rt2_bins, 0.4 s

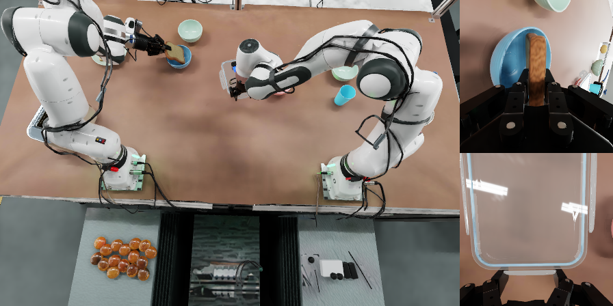R 334 -36 83, 0 0 -100, 25 -97 0, 69. L 578 361 108, 21 -78 -59, 15 -57 81, 20. Camera -260 12 1116, 28 0 -96, 4 -100 1

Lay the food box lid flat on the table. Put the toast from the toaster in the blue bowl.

0 128 128 128 128 128 128 172 128 128 128 128 128 128 198
